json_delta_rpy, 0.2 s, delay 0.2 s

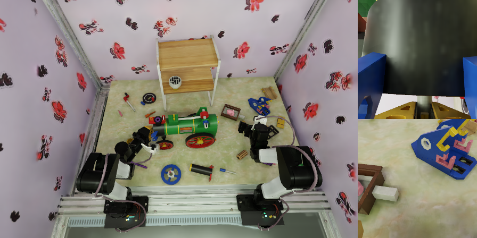R 375 -340 71, 88 -22 -43, -25 -97 -1, 93. L 321 195 150, 82 -57 1, 1 0 -100, 12. Camera -129 44 961, 53 1 -85, -1 -100 -2

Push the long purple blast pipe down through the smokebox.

{"left": {"position": {"x": -7.1, "y": 2.6, "z": -0.4}, "rotation": {"roll": 0.0, "pitch": 0.2, "yaw": -1.7}, "grip": 0.25}}
